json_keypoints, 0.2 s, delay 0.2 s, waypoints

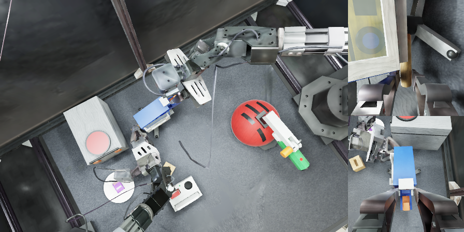R 270 -13 168, 2 60 -80, 100 0 3, 23. L 260 118 39, 90 -4 -44, -44 1 -90, 16. Camera 131 52 753, 15 -8 -99, -51 -86 0
{"right": {"points": [267.6, -84.9, 263.7, 248.1, -12.9, 167.2, 291.6, -12.7, 168.3]}, "left": {"points": [152.4, 123.3, 91.2, 252.2, 118.0, 22.3, 268.1, 117.8, 54.9]}}

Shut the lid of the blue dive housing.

{"right": {"points": [266.3, -83.5, 243.5, 246.2, -14.7, 145.5, 284.4, -14.0, 145.5]}, "left": {"points": [151.9, 124.3, 90.8, 255.3, 117.8, 29.5, 264.1, 117.6, 47.5]}}
